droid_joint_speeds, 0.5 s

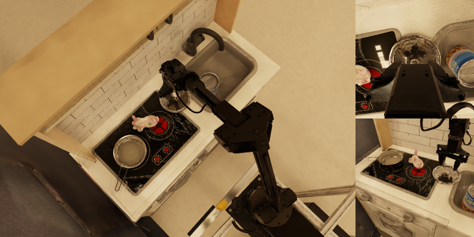R joints -8 37 -6 2 59 -2, 401 -56 46, 2 -1 -100, -14 -99 1, 39. Camera 151 157 836, 22 -20 -96, -70 -71 -1

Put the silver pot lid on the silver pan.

[-0.01, 0.09, 0.00, 0.00, -0.09, -0.01, 0.30]
